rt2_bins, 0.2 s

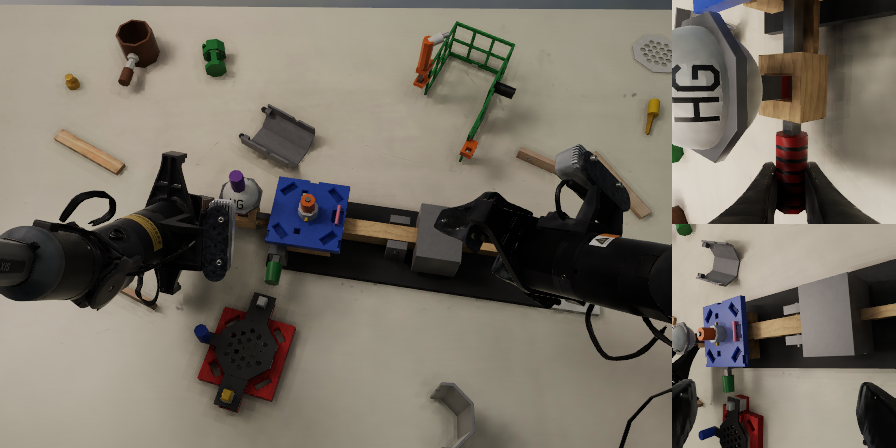R 246 -127 158, 49 51 -71, -22 -71 -67, 90. L 348 175 38, 64 -31 -70, -71 11 -70, 16. Camera -4 23 705, 44 -2 -90, -1 -100 1

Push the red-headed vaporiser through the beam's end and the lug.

0 128 128 128 128 128 128 26 127 125 128 128 128 128 220
